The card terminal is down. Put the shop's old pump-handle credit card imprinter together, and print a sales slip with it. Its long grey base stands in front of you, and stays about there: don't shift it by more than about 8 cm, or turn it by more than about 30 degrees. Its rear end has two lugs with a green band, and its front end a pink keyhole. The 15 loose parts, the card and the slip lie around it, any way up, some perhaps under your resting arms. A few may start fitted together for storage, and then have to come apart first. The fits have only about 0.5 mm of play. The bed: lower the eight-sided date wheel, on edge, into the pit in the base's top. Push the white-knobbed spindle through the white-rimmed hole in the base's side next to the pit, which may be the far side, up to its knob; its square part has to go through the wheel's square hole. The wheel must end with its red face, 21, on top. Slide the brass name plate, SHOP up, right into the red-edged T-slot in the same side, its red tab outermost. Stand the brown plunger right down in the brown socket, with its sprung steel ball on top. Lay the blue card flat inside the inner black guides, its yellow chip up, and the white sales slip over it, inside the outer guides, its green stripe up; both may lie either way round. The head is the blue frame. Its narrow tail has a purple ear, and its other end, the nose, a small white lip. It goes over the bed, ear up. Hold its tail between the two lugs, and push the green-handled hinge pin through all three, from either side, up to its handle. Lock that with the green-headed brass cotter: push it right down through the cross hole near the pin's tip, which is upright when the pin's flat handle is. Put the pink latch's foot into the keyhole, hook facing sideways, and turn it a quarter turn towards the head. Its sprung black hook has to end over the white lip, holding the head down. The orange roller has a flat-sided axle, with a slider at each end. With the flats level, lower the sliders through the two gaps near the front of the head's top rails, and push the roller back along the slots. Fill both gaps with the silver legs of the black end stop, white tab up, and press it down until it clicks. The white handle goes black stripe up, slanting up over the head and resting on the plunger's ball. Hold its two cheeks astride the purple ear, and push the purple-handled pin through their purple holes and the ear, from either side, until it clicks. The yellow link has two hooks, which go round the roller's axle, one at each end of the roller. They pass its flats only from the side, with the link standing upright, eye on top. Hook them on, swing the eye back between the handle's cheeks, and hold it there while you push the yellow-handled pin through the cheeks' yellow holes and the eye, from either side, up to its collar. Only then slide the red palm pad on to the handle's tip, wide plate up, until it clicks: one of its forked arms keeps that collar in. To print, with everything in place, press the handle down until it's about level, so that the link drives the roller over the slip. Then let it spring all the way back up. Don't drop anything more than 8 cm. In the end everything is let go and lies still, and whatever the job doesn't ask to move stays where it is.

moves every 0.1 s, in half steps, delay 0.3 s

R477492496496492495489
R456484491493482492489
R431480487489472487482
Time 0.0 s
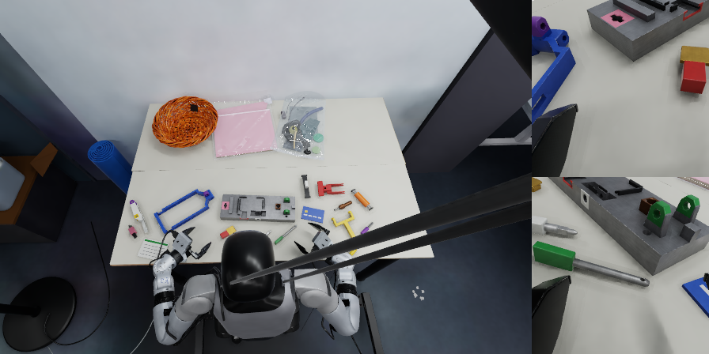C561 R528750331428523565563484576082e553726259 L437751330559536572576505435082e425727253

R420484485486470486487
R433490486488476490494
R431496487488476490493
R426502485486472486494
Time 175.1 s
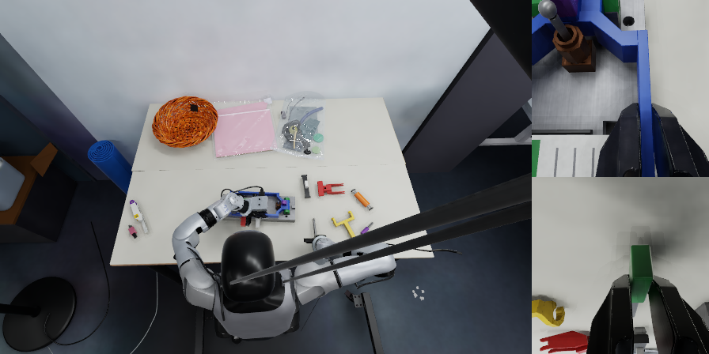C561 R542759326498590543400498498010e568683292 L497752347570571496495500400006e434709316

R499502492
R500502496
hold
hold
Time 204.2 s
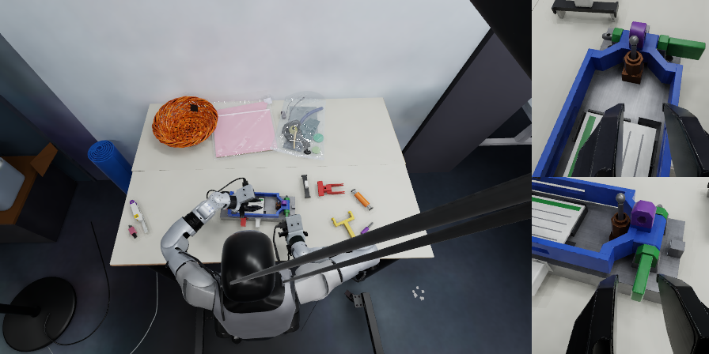C561 R514740339474548584595499531024e566699298 L491737355583551521525498403023e425710309

R491510471497456499500 L451482535502458478500
R492512473497458499500 L442488534501458480505
R494514472499458498500 L436490530501458480505
R494514472499458498505 L429494528500456483505
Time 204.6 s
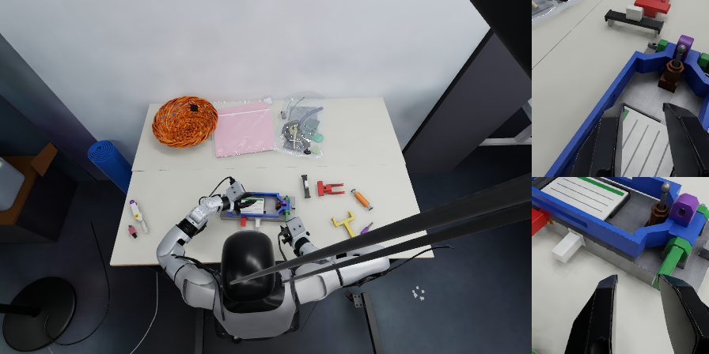C561 R511741334451549573583500556024e569692294 L484736361582540542548493413023e421713304

R497514474499458498505 L424496526501456485500
R497516474499458498500 L420498521500456487500e487518458
R497516475499458498500 L416502516500456489500e489518457
R503514484499474498500 L440498511502470493500
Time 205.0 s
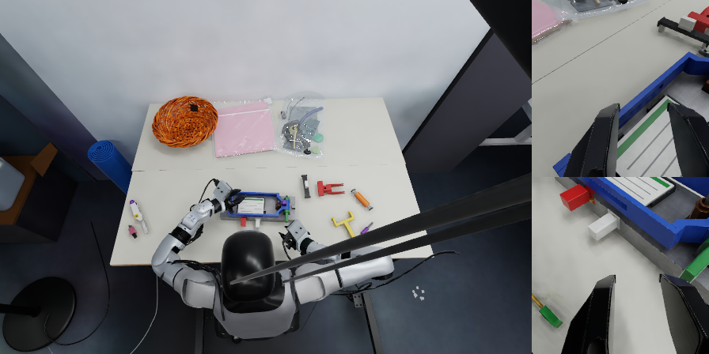C561 R509743329432549554563500578029e569689292 L470737366569534564571486431030e418716297

R501514485499476498500 L440500505500472496500
R498514482499470498500 L429504503500468496500
R501514485499474498500 L436506500499472496500
R501514487499474498500 L435504498500472496500
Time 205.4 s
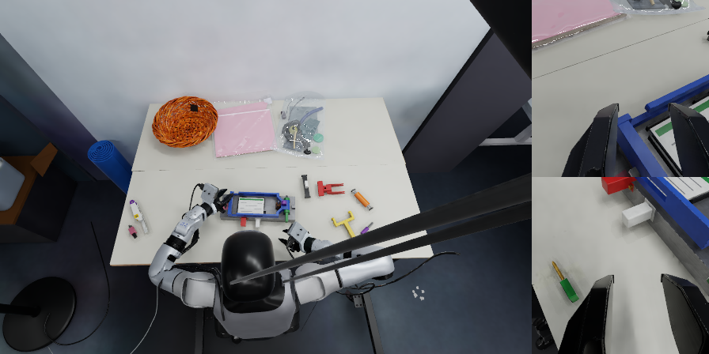C561 R508745326424549542548500588029e569689292 L460738368558532575581483444030e416718291

R501516485500472500500 L428508495499468498500
R501514487501474497500 L431508493497470499500
R501514487501476497500 L431504491499470498500
R501516485501472497500 L424510485497468499500
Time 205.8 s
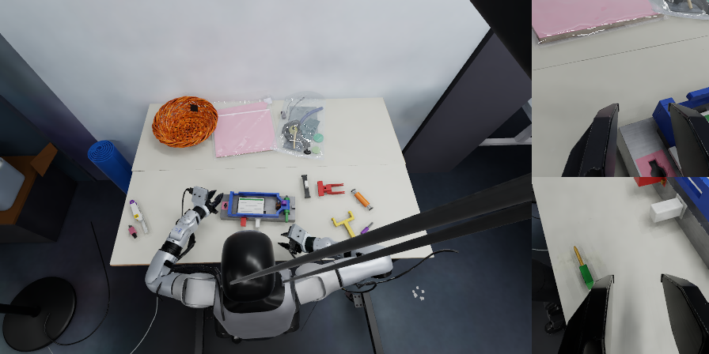C561 R507747322417550525529501596029e569691294 L447741368542533585591480463030e414718286

R500516487500474500500 L427510482498470501500
R503516490502476499500 L427506480499472503500
R503514490502478499500 L423508477499470503500
R503514490501478497500 L425510476499470503500
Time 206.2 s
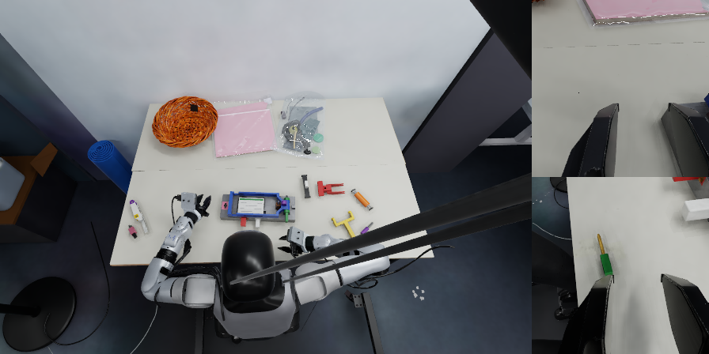C561 R506750319414550510512501599029e568693296 L435743365526535590596479480030e413718280

R502514495501482497500 L426508474499470503500
R503512497501486497500 L422508469497470503500
R503512497502490499500e500516500 L422506467496470506500
R504508500e500512496 L422504463496470506500
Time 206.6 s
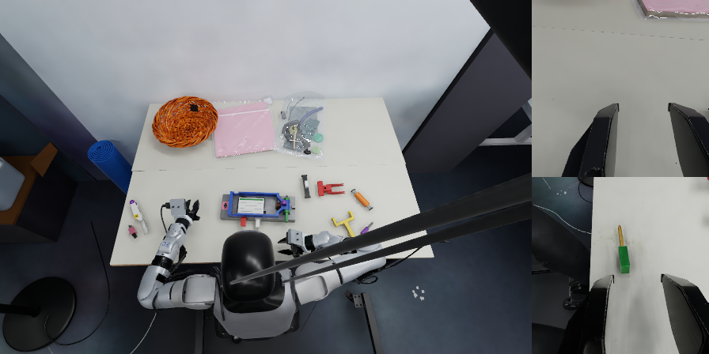C561 R506752317413550500500500600029e567696297 L424746362512536592598480496030e412717275

R504502505 L423506458496470506500e501496463
R503500509 L425506458498470507500e504498464
R504502505 L426502455497470510500
R504502505 L424502451495472510500
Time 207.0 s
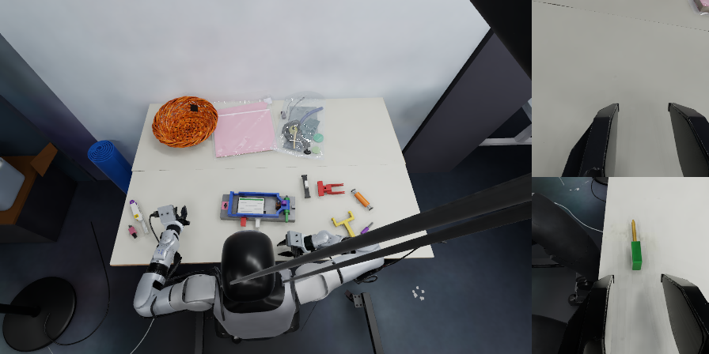C561 R506753316413550496495500600029e567698298 L410748355494540592597482515030e411715270

R504502505 L426502449495472510500
R503502503 L427500446495472510500
L425500442495470510500
L427498440495470510500
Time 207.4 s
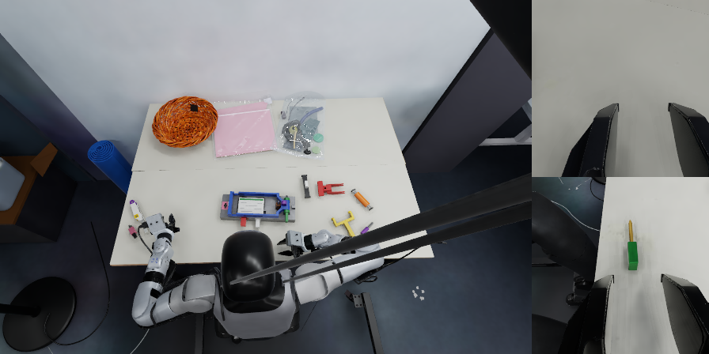C561 R506753316414550496495499600029e567698298 L398750347477541588594486531030e412714264

L449496461496480508500
L456498461496482508500
L456500456495482508500
L455500453495480508500
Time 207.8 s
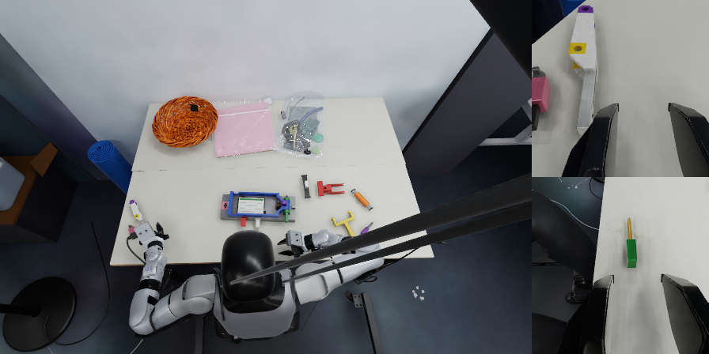C561 R506753317414550496495499600029e567698298 L387750339460542582588492547030e412712259

L461498459494484507500
L469500467496488506500
L474500471496490506500
L478498474496490506500
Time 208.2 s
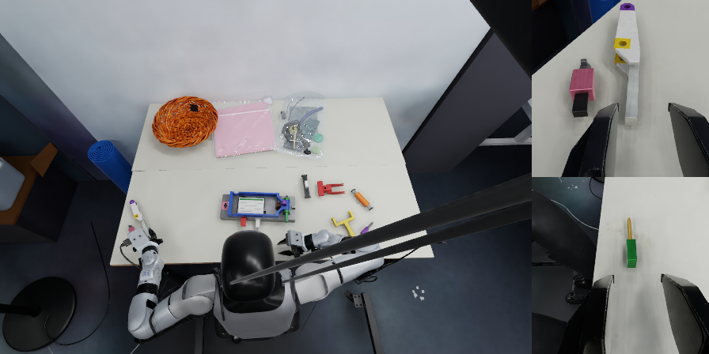C561 R506753317414550496495499600029e567698298 L381750333452542577584495554030e413712257

L480502473495492504500
L480502475495492504500
L483502477495492504500
L480502473495492504500
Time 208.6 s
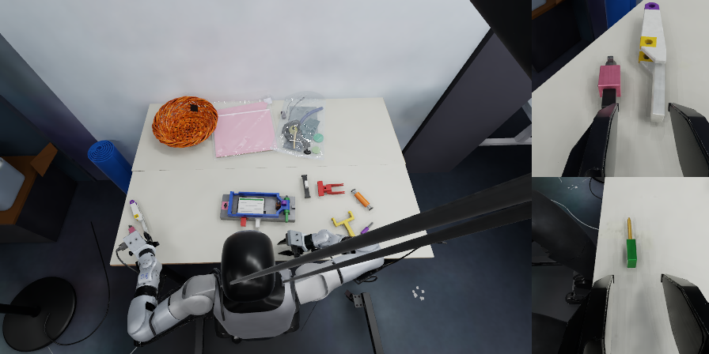C561 R506753317414550496495499600029e567698298 L378749330448542574581497559030e413711256

L483502477495494504500
L487502481497496503500
L490502485
L493502486
